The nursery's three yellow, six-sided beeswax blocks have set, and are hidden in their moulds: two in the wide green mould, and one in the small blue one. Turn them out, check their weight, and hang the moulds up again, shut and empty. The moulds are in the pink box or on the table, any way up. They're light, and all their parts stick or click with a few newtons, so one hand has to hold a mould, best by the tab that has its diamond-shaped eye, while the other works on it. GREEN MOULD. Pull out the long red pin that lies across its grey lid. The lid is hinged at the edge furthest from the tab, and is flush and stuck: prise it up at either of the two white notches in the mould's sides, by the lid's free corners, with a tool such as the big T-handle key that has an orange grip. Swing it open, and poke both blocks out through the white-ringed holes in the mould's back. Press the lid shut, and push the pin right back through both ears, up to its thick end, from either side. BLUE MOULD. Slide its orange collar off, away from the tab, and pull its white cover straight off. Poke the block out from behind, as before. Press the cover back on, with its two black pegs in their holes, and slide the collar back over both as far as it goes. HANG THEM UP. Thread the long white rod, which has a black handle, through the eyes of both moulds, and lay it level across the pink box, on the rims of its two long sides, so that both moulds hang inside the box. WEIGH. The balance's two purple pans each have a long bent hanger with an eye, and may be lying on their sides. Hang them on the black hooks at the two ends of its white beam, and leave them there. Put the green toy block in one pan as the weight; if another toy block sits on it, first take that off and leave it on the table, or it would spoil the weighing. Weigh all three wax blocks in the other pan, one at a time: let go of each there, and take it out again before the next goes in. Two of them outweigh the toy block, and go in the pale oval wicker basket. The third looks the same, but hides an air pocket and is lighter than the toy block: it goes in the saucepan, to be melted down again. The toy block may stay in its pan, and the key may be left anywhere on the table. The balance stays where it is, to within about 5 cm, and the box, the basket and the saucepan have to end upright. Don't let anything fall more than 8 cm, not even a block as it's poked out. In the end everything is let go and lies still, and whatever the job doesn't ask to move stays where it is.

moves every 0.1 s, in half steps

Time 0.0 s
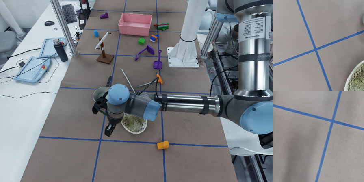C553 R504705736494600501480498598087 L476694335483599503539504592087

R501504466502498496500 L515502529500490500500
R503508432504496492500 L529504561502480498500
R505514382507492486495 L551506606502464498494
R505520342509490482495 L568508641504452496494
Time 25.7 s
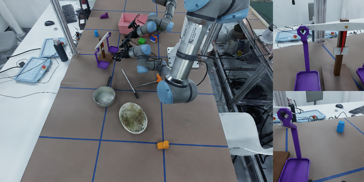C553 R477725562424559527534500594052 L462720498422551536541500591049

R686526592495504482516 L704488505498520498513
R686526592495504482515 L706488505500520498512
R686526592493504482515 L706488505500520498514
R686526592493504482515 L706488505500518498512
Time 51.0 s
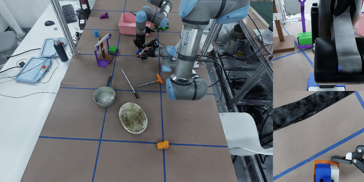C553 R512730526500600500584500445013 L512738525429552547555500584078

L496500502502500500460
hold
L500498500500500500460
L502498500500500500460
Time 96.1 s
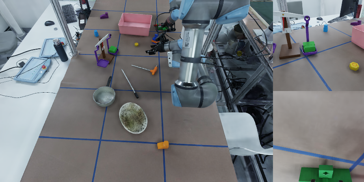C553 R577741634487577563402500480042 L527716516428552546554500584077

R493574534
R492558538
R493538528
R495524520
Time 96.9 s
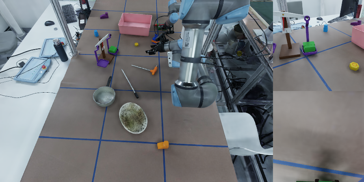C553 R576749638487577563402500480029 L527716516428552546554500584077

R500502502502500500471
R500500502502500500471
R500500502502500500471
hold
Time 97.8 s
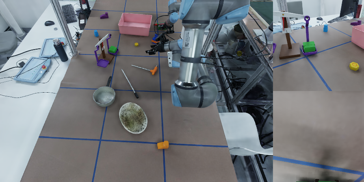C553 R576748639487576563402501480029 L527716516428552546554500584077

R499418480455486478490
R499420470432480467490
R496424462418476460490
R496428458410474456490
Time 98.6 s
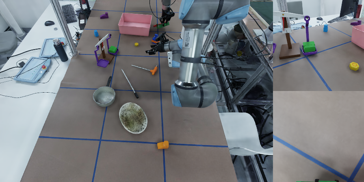C553 R576733631509599509409512460029 L527716516428552546554500584077

R500462458402470454490
R500472460402470454490
R498478464402470454490
R498484464402470454490
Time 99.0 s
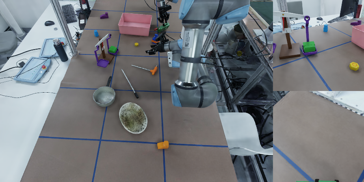C553 R576729624532589467418509444029 L527716516428552546554500584077

R499490466404470454490
R499506478426476467490
R500522490451482478490
R500522500471488487490
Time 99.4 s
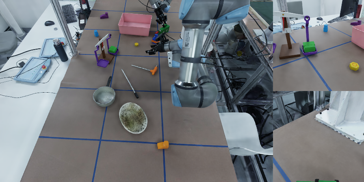C553 R576730621549568445424501435029 L527716516428552546554500584077

R500518502486494495490
R500510500494496496517
R500506500496498498517
R500504500500500500517
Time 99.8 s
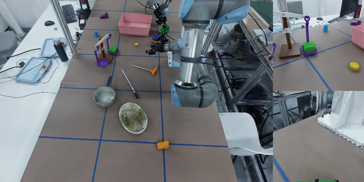C553 R576731621551564443426500433029 L527716516428552546554500584077

R500504500500500500517
R500502500500500500512
hold
hold
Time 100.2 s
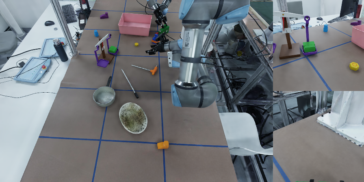C553 R575732621551565443426500433046 L527716516428552546554500584077

hold
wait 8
R500496500517500515500
R498492502533500531500
R498488502554500550500
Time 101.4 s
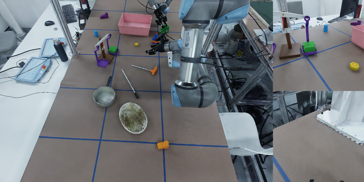C553 R575732620547570447426500433046 L527716516428552546554500584077

R496486506571500563500
R497486512575498567500
R497486516575498565500
R495488518573496565500
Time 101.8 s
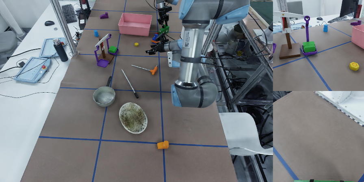C553 R575731620526592471425500434046 L527716516428552546554500584077

R493488516571496563500
R493490514569496563500
R493490512569498563500
R492490508567498563500
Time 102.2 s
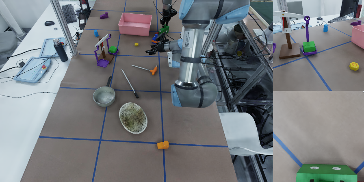C553 R575731622501600500425501434046 L527716516428552546554500584077

R494488502565498561500
R498484496571496567500
R504482492575496571500
R507480486575496571500
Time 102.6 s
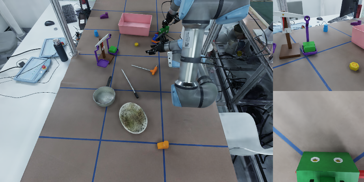C553 R574731623479594526425501434046 L527716516428552546554500584077

R511478481575496571500
R509480484556496554500
R505482484540496538500
R503484488521496523500
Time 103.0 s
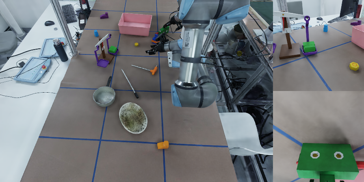C553 R576729621455574550425501433046 L527716516428552546554500584077

R500490492511498512500
R500496496504498506500
hold
hold
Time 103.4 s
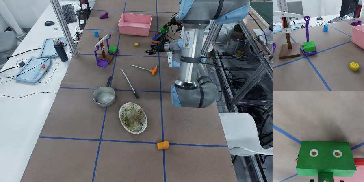C553 R576728620452571552426500433046 L527716516428552546554500584077

hold
hold
hold
hold
R492508510500502498500
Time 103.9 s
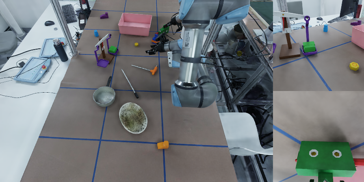C553 R576728620452570552426500432046 L527716516428552546554500584077

R487516519
R481522523
R479526525
R483522521
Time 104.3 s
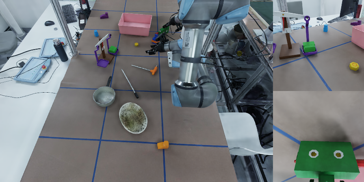C553 R574731622453571552426500433046 L527716516428552546554500584077

R489514515
R492508508502502500460
R496504504502502500460
R498502502502502500460
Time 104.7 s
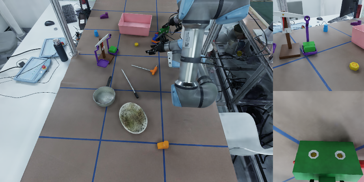C553 R573732624453571553426500433038 L527716516428552546554500584077

hold
R500500500500500500469
R500500500500500500471
R500500500500500500471
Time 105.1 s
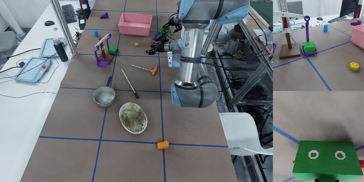C553 R573732624453571553425501434029 L527716516428552546554500584077

R500500500500500500471
R498472500 L488490501498506496491
R496444498498498500490 L474480503496512494491
R473414481486482501490 L458470506494520490481
R452394464476468501490 L448464506491524488481
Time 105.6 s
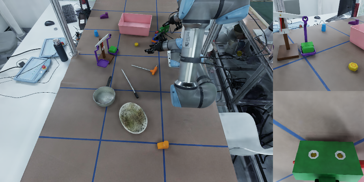C553 R572727623452571551427500432029 L524714517431554548557499582068

R423376443462448504490 L436456507491530484474
R401364428452434504490 L428448507489534482475
R382362411446426504490 L420442507489538480477
R374366401444422504490 L416438508489540480479
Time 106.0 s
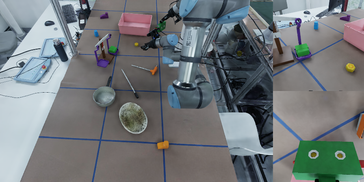C553 R561713615443578525446486417029 L516709518442561555568498574044

R396392418456438506490 L436452507491532484491
R384410411458440506490 L436450507491532484494
R373424399456440506490 L434448507491534484500
R357446384456440506490 L432448507491534484500
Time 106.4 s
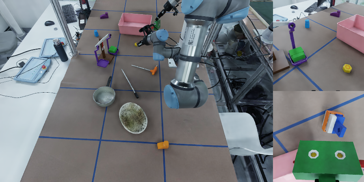C553 R549703606439579498465471411029 L509704519453566559576496565036

R344464373454438506490 L432448507491534484500
R336482363454438508490 L436454505491530484500
R332494357456440508490 L440458505491528486500
R332506355458444508490 L456470504494520490500
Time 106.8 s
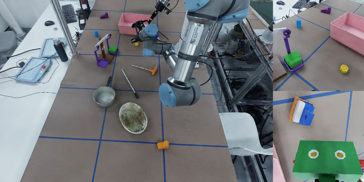C553 R529702589444575466490453412029 L500697520468571563585492553036

R334516355462446508490 L470480501496514492500
R336524355464448508490 L482490501498508496500
R338528355464450506490 L490496500
R338532357466452505490 L494498500
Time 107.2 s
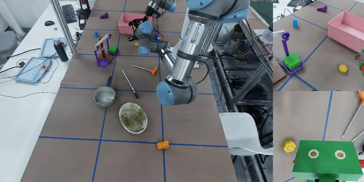C553 R512705573450568446507441419029 L497695520472572563587491549036

R340532357466452505490 L498500500
R354530372470458503490
R371526386472462503490
R408516420480472503490
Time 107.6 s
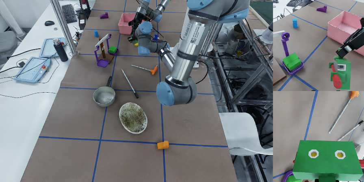C553 R492710555463558428523430432029 L497695520472572563587491549036

R442508448488482503490
R469502471492490502490
R485500485496496500490
R494498492
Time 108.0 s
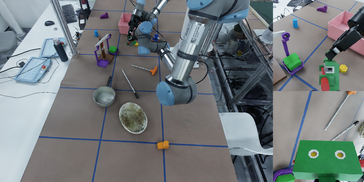C553 R486711550466555423528428436029 L497695520472572563587491549036

R498498496
hold
hold
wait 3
L493514512502492494496
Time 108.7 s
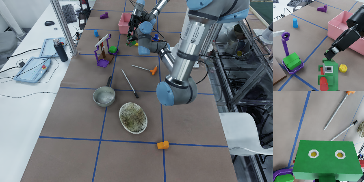C553 R486711550467554423528427437029 L497695520472573563587491549036

L487528525505484486500
L480546539505482484494
L476558551507482484490
L476558551505486488500
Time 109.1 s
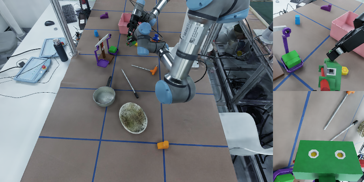C553 R486710550466554423527428437029 L495700524472573563583485554031

L478552547504490492500
L482544539502494496500
L485536533
L489524523
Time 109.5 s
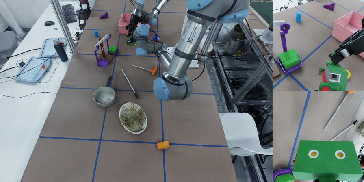C553 R486711550466554423528428437029 L493706529472573562580482557026

L493516516
L494508510500500500474
L496504506500500500474
L498502504500500500474
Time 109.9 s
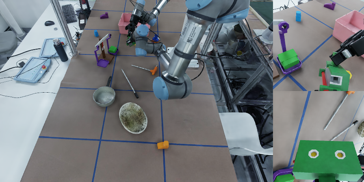C553 R486711550467554423528428437029 L492707530472573562580482557022

hold
L500500502500500500483
L500500502500500500483
L500500500500500500483
hold
L504492494
L505484488
L511470475
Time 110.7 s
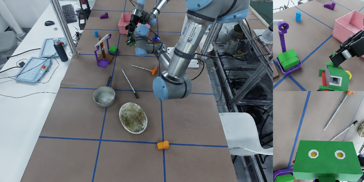C553 R486710550467554423528427437029 L493707530472573562580482557017

L514458463
L522438445
L527422431
L530410419
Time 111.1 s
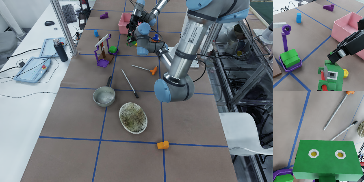C553 R486710550467554423528427437029 L495700525472573563580482557017

L534402412
L536398408
L536398408
L532406417
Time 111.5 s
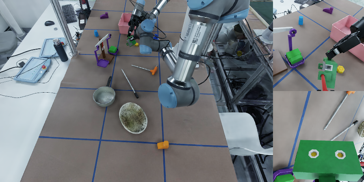C553 R486711550467554423528428437029 L500688515472573563580482557017

L529416425
L522434459498506506490
L514450491494512510490
L509464522493518514490
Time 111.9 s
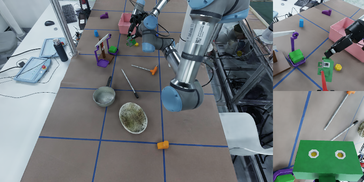C553 R486711550467555423527428437029 L503680509472573563582484555017

L504474542491520516490
L502480538493516514490
L501488528494512510490
L501494516498506506490
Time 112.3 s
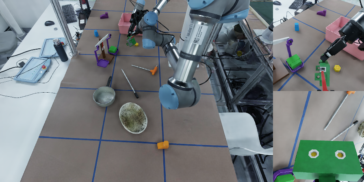C553 R486711550467554423527428437029 L503677513472573562586490550017

L500496508
hold
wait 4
L500504502
L498506508
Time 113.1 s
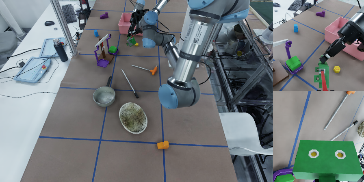C553 R486711550467554423528428437029 L503677514472573563587491549017

L498506508
L498504506
L496508510
L495514512
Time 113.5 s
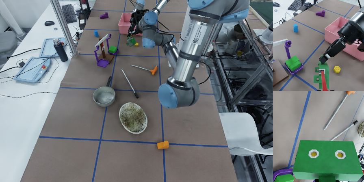C553 R486711550467554423528428437029 L503678515472573562587491549017

L493518516
L493522518
L495518514
L496512510
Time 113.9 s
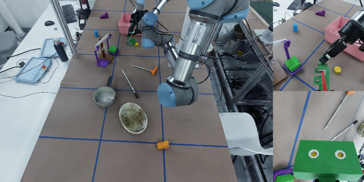C553 R486711550467554423528428437029 L502680517472573562587491549017

L490508502
L484504495
L478504491
L471502485
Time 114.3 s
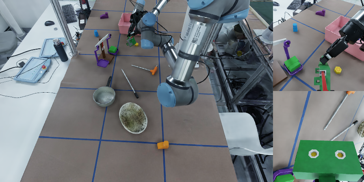C553 R486711550467554423528428437029 L501681517473573563587491549017

L465504482
L461506478
L453512470
L446520464
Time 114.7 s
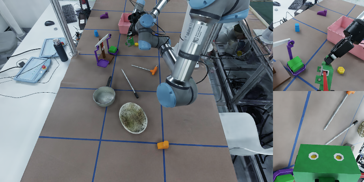C553 R486711550467554423528428437029 L496682515472573563587491549017

L448534450
L455546436
L471552433
L485552433
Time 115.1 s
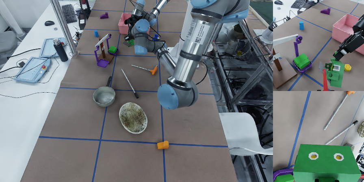C553 R486711550467554423528428437029 L491686510472573563587491549017

L505554436
L519556439
L536556446
L550556456
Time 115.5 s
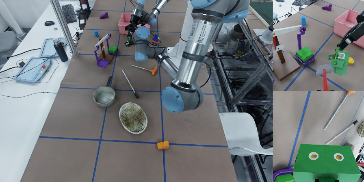C553 R486711550467554423528428437029 L493694502472573563587491549017

L563548467
L571542479
L558528487
L542516492
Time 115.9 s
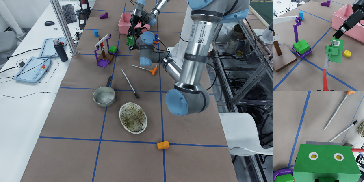C553 R486711550467554423528428437029 L499699499472573562587491549017

L527496485
L521478475
L516464465
L516454457
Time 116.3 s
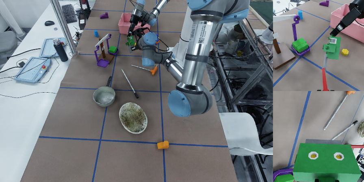C553 R486711550467554423528428437029 L503698497472573563587491549017

L510462464
L507472474
L503482484
L502490490
